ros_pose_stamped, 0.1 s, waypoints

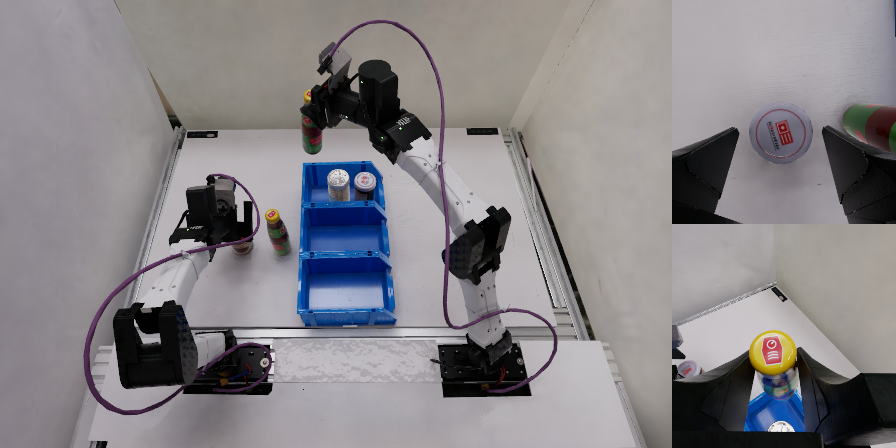R 480 91 386, 58 81 -10, 81 -58 4, 39. L 325 312 107, 70 -5 -71, -6 -100 1, 87. Camera -167 20 950, 51 2 -86, 0 -100 -3
right_pose: {position: {x: 0.4796, y: 0.0911, z: 0.3859}, orientation: {x: -0.652, y: -0.352, z: -0.603, w: 0.295}}
right_gripper: {position: 0.0395}
left_pose: {position: {x: 0.3246, y: 0.3121, z: 0.1067}, orientation: {x: 0.925, y: -0.028, z: 0.378, w: 0.015}}
left_gripper: {position: 0.0866}

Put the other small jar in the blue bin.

right_pose: {position: {x: 0.4864, y: 0.0927, z: 0.3534}, orientation: {x: -0.649, y: -0.343, z: -0.613, w: 0.294}}
right_gripper: {position: 0.0000}
left_pose: {position: {x: 0.3333, y: 0.3095, z: 0.0929}, orientation: {x: 0.924, y: -0.032, z: 0.381, w: 0.015}}
left_gripper: {position: 0.0881}
